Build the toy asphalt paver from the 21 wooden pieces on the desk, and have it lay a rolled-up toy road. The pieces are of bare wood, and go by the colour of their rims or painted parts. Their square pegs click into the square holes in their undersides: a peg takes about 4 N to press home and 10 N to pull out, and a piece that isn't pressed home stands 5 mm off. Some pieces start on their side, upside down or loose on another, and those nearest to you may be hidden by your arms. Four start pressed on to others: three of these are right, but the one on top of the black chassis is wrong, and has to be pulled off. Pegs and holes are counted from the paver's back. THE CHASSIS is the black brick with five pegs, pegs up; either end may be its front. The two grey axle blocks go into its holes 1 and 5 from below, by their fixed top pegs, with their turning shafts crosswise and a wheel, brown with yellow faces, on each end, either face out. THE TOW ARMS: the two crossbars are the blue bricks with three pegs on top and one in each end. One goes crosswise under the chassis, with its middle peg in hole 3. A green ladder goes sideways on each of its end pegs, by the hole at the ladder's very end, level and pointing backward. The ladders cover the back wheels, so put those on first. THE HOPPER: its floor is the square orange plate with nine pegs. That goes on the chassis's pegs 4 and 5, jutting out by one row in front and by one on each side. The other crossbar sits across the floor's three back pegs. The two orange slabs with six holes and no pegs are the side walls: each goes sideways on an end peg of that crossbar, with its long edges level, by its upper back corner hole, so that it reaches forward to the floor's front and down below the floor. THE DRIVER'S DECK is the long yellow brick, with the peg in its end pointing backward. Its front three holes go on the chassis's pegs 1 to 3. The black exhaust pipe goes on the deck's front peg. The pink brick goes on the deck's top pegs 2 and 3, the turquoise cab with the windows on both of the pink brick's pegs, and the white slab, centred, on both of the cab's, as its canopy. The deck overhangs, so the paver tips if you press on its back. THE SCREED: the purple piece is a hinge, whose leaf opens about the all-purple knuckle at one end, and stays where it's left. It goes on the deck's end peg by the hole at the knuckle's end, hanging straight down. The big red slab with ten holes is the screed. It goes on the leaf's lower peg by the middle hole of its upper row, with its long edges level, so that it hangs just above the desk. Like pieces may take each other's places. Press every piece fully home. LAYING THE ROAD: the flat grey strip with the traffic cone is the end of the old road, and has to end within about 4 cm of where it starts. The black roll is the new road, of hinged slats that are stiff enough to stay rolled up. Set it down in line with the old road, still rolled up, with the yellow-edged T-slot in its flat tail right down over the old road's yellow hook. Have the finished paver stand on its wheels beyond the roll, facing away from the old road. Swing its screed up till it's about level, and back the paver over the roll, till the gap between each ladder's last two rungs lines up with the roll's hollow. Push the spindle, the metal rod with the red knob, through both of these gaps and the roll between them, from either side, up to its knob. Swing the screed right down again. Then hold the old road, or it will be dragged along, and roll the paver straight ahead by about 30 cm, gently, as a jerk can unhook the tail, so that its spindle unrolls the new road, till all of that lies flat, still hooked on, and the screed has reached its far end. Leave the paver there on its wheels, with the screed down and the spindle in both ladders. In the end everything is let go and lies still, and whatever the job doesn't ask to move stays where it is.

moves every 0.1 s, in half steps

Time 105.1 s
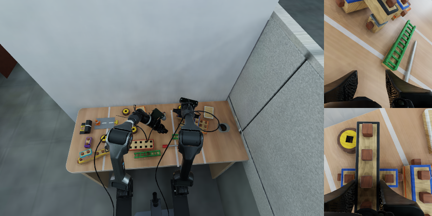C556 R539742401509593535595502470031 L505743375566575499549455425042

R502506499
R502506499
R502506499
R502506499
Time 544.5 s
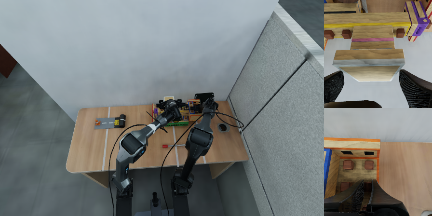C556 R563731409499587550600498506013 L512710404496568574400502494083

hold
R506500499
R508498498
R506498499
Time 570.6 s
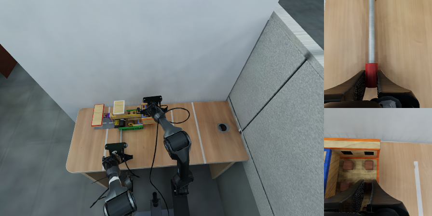C556 R487731403497586551600498510013 L437751336495590543599500511018

L497494520
L497494520
L497494520
L495494521
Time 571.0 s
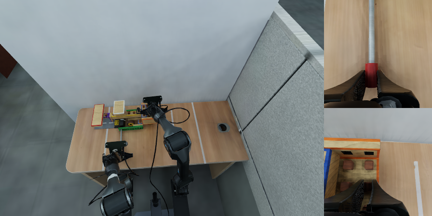C556 R487731403497586551600498510013 L437751338495590543599500511018

L497494520
L497494520
L498494522
L497494520
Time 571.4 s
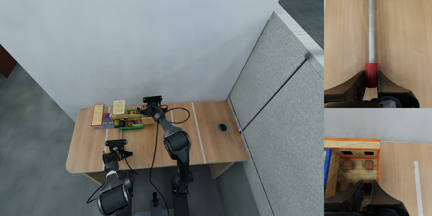C556 R487731403497586551599498510013 L437750340495590543599500511018

L497492520
L498492522
L497492520
L497494515
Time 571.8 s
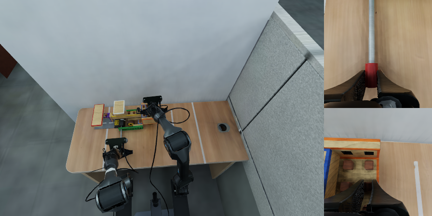C556 R487731403497586551599498510013 L437750342495590543599500511018

L499494510
L499496507
L501496506
L500496504
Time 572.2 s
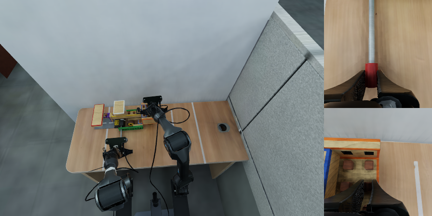C556 R487731403497586551599498510013 L437750343495590543599500511018

L500496504
hold
hold
hold
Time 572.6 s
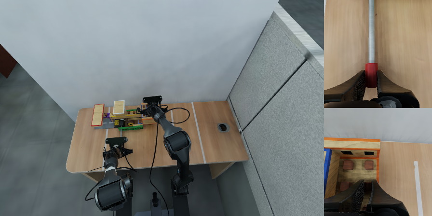C556 R487731403497586551599498510013 L437750343495590543599500511018

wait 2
L498500501
L495502503500502500490
L495502507
L496502514
L497500515
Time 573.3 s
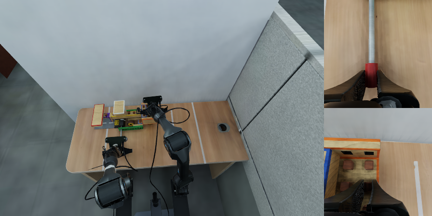C556 R487731403497586551599498510013 L436750345496590543600500509018

L498500517
L500500516
L499500514
L497500515
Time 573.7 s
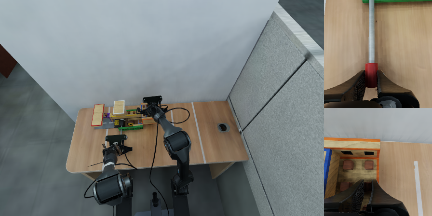C556 R487731403497586550599498510013 L436750347496590543600500510018

L498498517
L498498517
L498498517
L496498518
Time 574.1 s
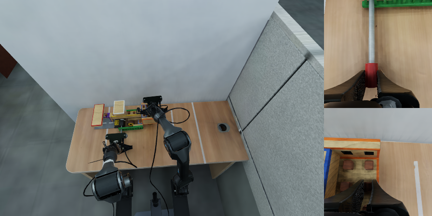C556 R487731403497586550599498510013 L436750349496591542600500510018

L496498518
L496498518
L496498518
L498498517
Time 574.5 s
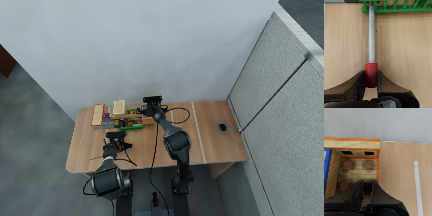C556 R487731403497586550599498510013 L435750352496591542600500510018

L498498517
L497498520
L496498518
L496498518
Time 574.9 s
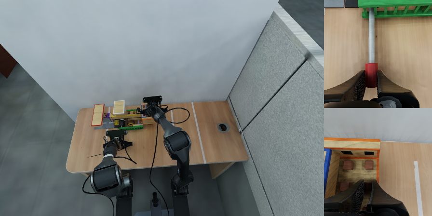C556 R487731403497586550599498510013 L435750354496591542600500510018

L496498518
L496498518
L496496518
L497496520
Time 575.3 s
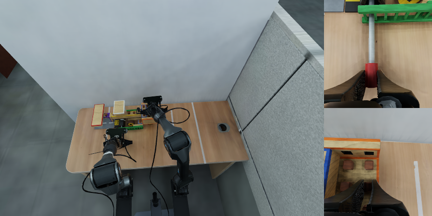C556 R487731403497586550599498510013 L435750357496591542600500510018

L496498518
L496498518
L496498518
L496498518
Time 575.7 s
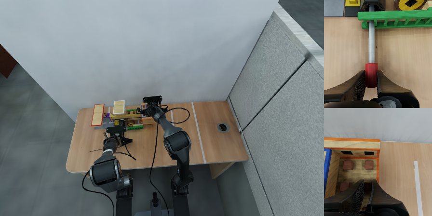C556 R487731403497586550599498510013 L435750359496591542600500510018

L496498518
L497498520
L496498518
L496496518
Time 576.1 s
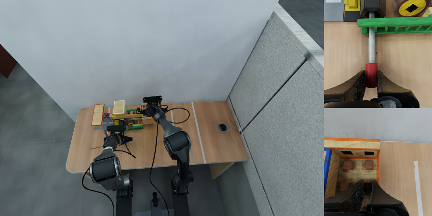C556 R487731403497586550599498510013 L435750362496591542600500510018

L497496520
L496498518
L496498518
L496498518
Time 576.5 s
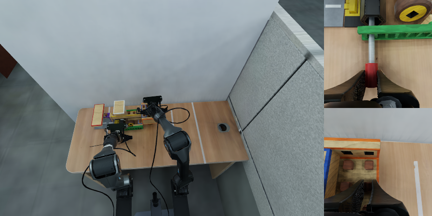C556 R487731403497586550599498510013 L434750365496591542600500510018

L496498518
L498498517
L498498517
L497498515
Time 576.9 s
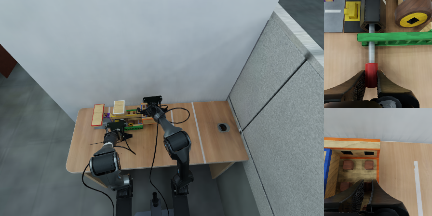C556 R487731403497586550599498510013 L434750367496591542600500510018

L496498518
L496498518
L498498517
L497498515
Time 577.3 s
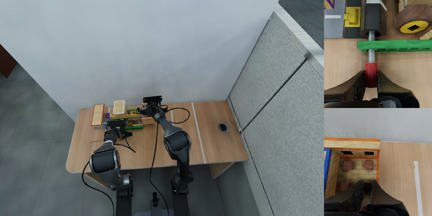C556 R487731403497586550599498510013 L434750370496591542600500510018

L498498517
L497500515
L497500515
L497500515
